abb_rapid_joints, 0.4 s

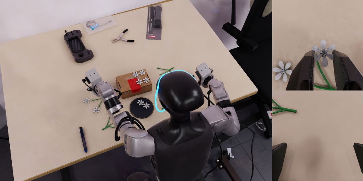R joints -8 -35 -18 -1 14 24 27, 336 -288 43, 91 13 -40, 22 -95 20, 82. L joints -62 8 23 19 -2 74 14, 427 190 50, 66 15 -73, 23 -97 0, 22. Camera -301 267 1070, 52 -20 -83, -36 -93 0
T_ROB_R: MoveAbsJ [-7.5,-35.3,-17.7,-1.2,14.2,23.7,26.7], vmax, fine, tool0;
T_ROB_R: g_MoveTo 81.7;
T_ROB_L: MoveAbsJ [-61.8,7.6,22.9,19.2,-1.7,74.1,13.7], vmax, fine, tool0;
T_ROB_L: g_MoveTo 22.2;

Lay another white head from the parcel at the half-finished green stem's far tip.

T_ROB_R: g_MoveTo 81.8;
T_ROB_L: MoveAbsJ [-62.3,10.4,24.0,26.9,-1.2,66.9,13.0], vmax, fine, tool0;
T_ROB_L: g_MoveTo 11.8;
